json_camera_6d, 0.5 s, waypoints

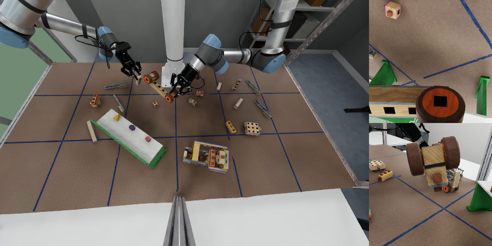R -304 -304 747, 58 79 20, -67 60 -45, 31. L -63 -164 638, -63 66 41, 73 68 4, 31. Camera 809, 5 -42 -91
{"right": {"position": [-0.304, -0.304, 0.747], "rotation": [0.472, -0.129, -0.872, -0.665, 0.598, -0.448], "gripper": 0.031}, "left": {"position": [-0.063, -0.164, 0.638], "rotation": [0.253, -0.323, 0.912, 0.734, 0.679, 0.037], "gripper": 0.031}}

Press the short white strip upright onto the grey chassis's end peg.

{"right": {"position": [-0.280, -0.295, 0.704], "rotation": [0.447, -0.320, -0.836, -0.579, 0.609, -0.542], "gripper": 0.000}, "left": {"position": [-0.064, -0.164, 0.639], "rotation": [0.252, -0.332, 0.909, 0.733, 0.679, 0.045], "gripper": 0.000}}
